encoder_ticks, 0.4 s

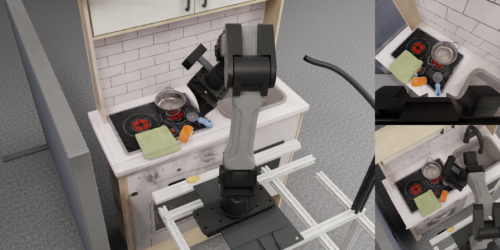R joints -26 95 61 -39 -29 -57, 313 -94 73, 44 33 -84, 59 -81 -1, 48. Camera -495 382 847, 66 -34 -67, -45 -90 1
1756,3126,2737,1600,1716,1397,48

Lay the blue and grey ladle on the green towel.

1766,3152,2726,1648,1720,1408,48
